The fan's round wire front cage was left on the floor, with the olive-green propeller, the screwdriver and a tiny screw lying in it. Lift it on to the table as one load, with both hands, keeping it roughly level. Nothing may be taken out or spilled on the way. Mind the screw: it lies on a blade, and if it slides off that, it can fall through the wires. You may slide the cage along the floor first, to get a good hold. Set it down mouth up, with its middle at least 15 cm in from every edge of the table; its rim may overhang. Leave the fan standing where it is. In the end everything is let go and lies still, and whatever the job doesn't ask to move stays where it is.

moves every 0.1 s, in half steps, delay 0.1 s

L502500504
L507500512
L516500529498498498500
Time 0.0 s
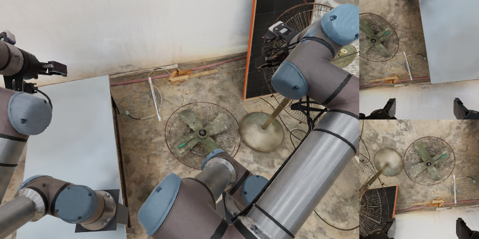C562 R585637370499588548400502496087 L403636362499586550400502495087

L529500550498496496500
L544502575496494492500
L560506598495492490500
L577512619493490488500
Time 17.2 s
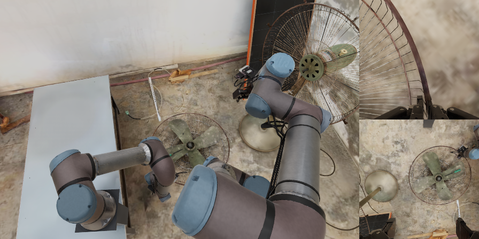C562 R581693374500596528400501495087 L484931346500600500433500426007

R496548502494500500500 L450502499500514500493
R496548502 L450500503500514500493
R496548502494500502500 L450500507500514500493
R494550502494500502500 L449500509500514500493
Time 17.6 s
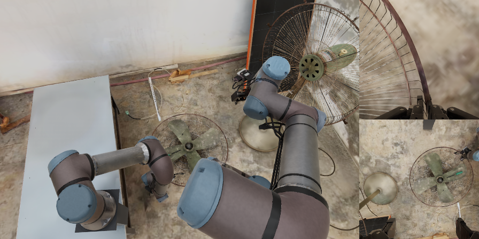C562 R581699375500597526400501495087 L478931346500600500429500429007

R494550502494500502500 L447500511500514500493
R494550502494500500500 L447502511500516500493
R496550502 L447502513500516502493
R496548502494500500500 L451502511498514502493
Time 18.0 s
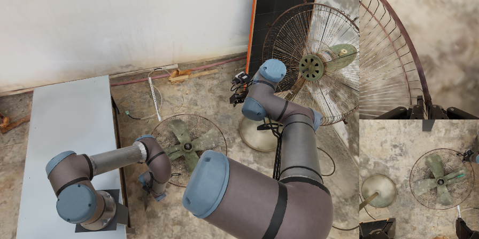C562 R580704375500597523400501495087 L473931347500600501425501434007

R496548502 L453502515498514502493
R496548502494500500500 L455500519498516500493
R496548502494500500500 L457500522498516500493
R496550502494500500500 L456500526500516500493
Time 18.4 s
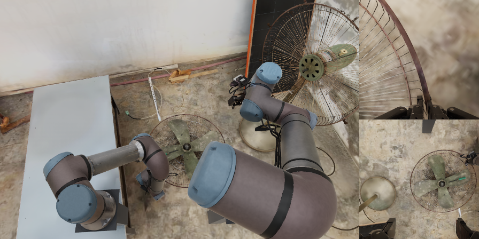C562 R580710375500598521400501495087 L467931349500600500421500439007

R494550502494500500500 L458500528500516500493
R494550502494500500500 L460500530500516500493
R494550502494500500500 L460500532500518500493
R496548502 L462500530500516500493
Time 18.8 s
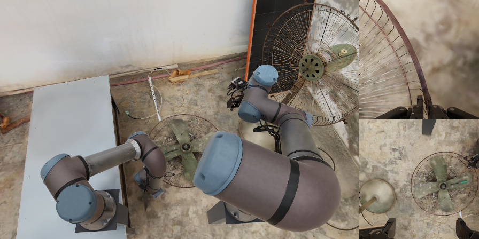C562 R580715376500598519400501495087 L462931352500600500417500444007

R496548502494500502500 L466500534500516500493
R496548502 L470500536500516500493
R496548502494500502500 L472500540500516500493
R494548502 L471500542500516500493
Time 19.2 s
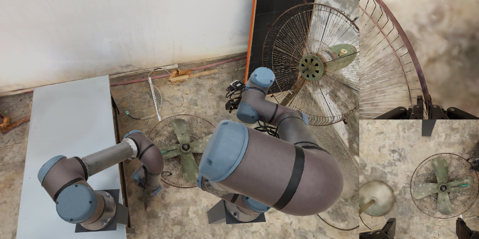C562 R579721376500599517400500495087 L458931356500600500413500450007

R494550502494500500500 L471500542500516500493
R494550502494500500500 L473500545500518500493
R494550502494500500500 L473500545500518500493
R496548502 L473500543500516500493
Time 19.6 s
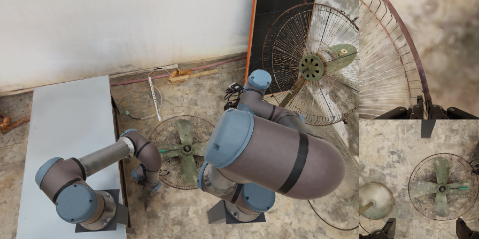C562 R579726377500599515400500496087 L455931361500600500410501456007

R496546502494500500500 L475500543500516502493
R496548502 L477500543500516502493
R496548502494500500500 L477500545500516502493
R494548502494500500500 L477500547500516500493
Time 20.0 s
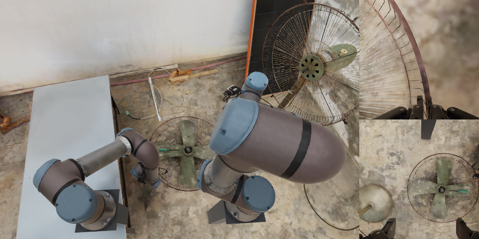C562 R579732377500599513400500496087 L452931366500600500407500463008

R494550502494500500500 L477500547500516500493
R494550500494500500500 L479498547500516500493
R494550500494500500500 L479498547500516500493
R496546500 L479498545500516500493
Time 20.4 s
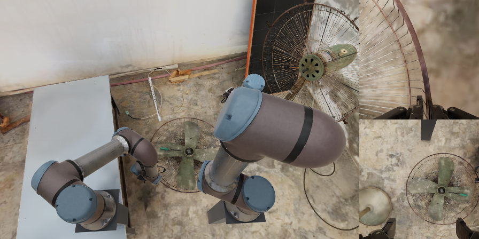C562 R578737378500599510400500496087 L450931371500600500405500469008

R496546500494500500500 L481500547500516500493
R496546502 L483500549500516500493
R496548502494500500500 L485500551500516500493
R500500500500500500500 L500500500500500500493
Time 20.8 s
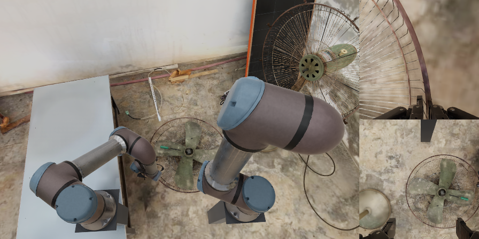C562 R578743378500600508400500496087 L448931375500600500403500475008

R500500500
R500492500 L503498490
R500494500 L505498478
L507498480
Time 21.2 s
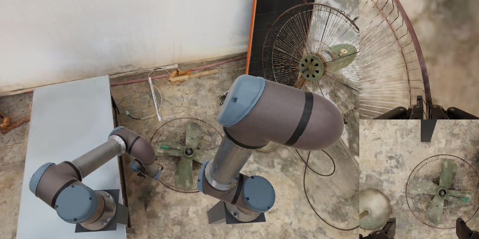C562 R578743378500600508400500496087 L447931376500600500403500477008

L507498486
L504498492
hold
hold
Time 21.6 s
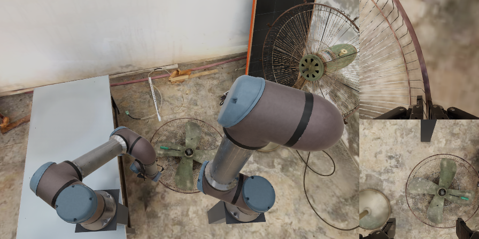C562 R578743378500600509400500496087 L448931374500600500403500475008

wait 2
L500500504
L500500504
R500508500498500500500 L497500512500504500493
R500516502 L495502520500506500493
R500528502494498500500 L492502530500510500493
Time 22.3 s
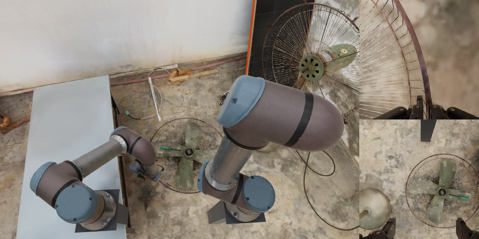C562 R578744378500600508400500496087 L448931374500600500403500475008

R500538504494498500500 L490500537500514500493
R500544506494498500500 L490500541500516500493
R500544506494498500500 L490500541500516500493
R500544506494498500500 L490500541500514500493
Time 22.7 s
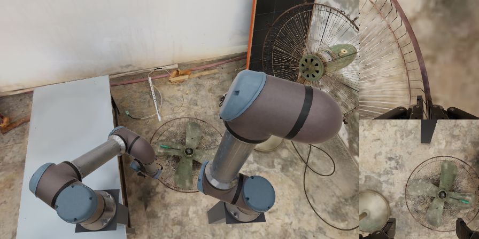C562 R578747378500600506400500495087 L447931378500600500402500480008

R500538506 L492500536500512500493
R500536506496498500500 L492500534500512500493
R500532506 L494500530500510500493
R500530504496498500500 L494502528500510500493
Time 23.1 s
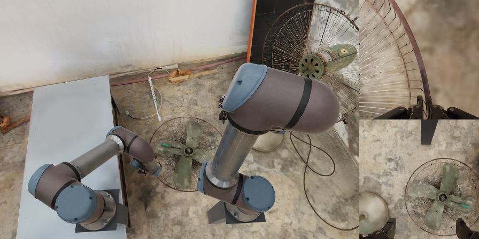C562 R578752379500600504400500494087 L446931383500600500401500486008

R500528504 L494502526500510500493
R500526504 L495502524500508500493
R500524504496498500500 L495502518500508500493
R500522504 L495504514498508500493
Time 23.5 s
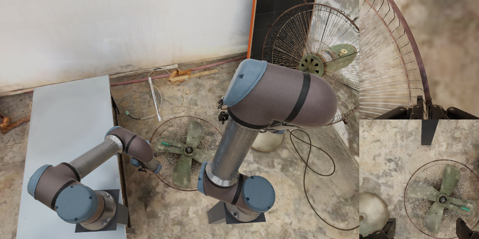C562 R578755379500600503400500494087 L446930387500600501401501490007

R500520504 L495504512498506500493
R500518504 L495504510498506500493
R500516502 L496504508
R500514502498498500500 L496504508500504500493
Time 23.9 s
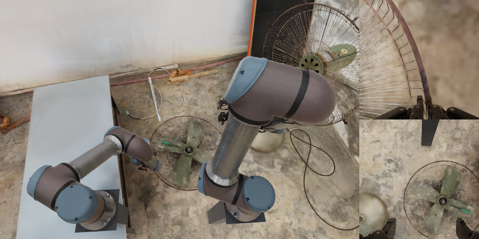C562 R578758379500600502400500493087 L446930389500600500400500492007

R500512502 L496504506
R498512502 L496504504500504500493
R498512502 L496504504
R498510502 L496504504
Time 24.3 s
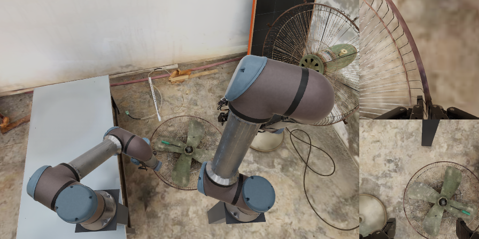C562 R578759380500600501400500493087 L445930391501600501400501494007

R500510502 L496504502498504500493
R500510502498500500500 L496504502
R500510502 L496504502
R500510502 L496504502498504500493
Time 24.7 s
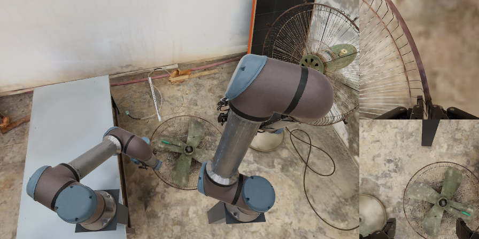C562 R578760380500600501400500493087 L445930392501600501400501495007

R500510502 L496504502
R500510502 L496504500
R500510502498498500500 L496504500500504500493
R500508502 L496504500
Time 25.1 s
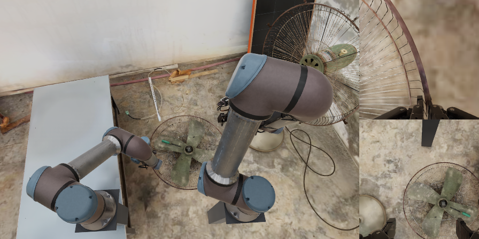C562 R578761380500600500400500493087 L445930393501600500400501497007

R500506502 L496504498
R498504502 L496504498
L496504496
L496504494
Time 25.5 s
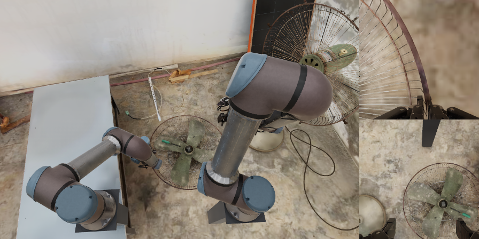C562 R578762380500600500400500492087 L445930394501600501400501498007

L498504494
L498502494
L498502496
hold
hold
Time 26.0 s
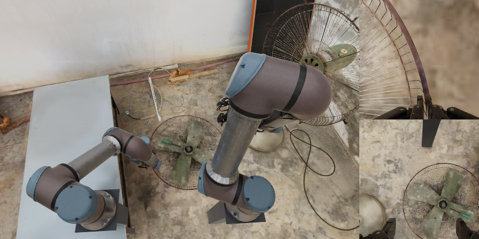C562 R577762380500600499400500492087 L445931393501600500400501498007

R504502504
R511510519
R520522539
R534538568
R549558595
R561580622
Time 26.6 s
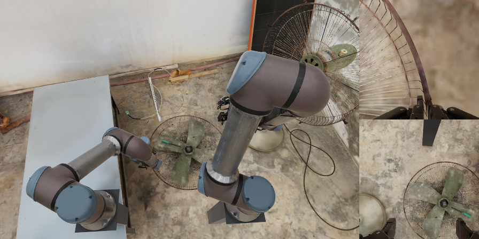C562 R579765384500600499400500492087 L445931393501600500400501498007

R572606640
R583634657
R591662666
R596692668
